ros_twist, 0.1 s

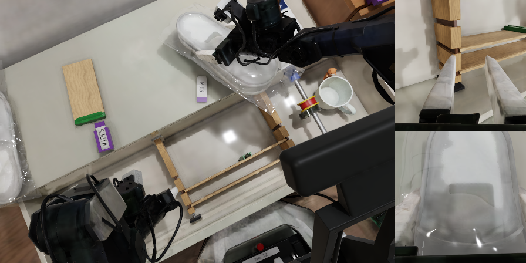R 558 -55 72, 59 45 -67, 48 -86 -16, 91. L 273 188 -43, 25 -51 -83, 3 -85 53, 31. Camera 251 119 762, 17 -7 -98, -40 -92 0

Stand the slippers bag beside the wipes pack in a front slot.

right_twist: {linear: {x: -0.136, y: 0.035, z: 0.036}, angular: {x: 0.23, y: 0.31, z: 0.18}}
right_gripper: {position: 0.050}
left_twist: {linear: {x: 0.001, y: -0.066, z: 0.130}, angular: {x: -0.19, y: 0.09, z: 0.46}}
left_gripper: {position: 0.058}
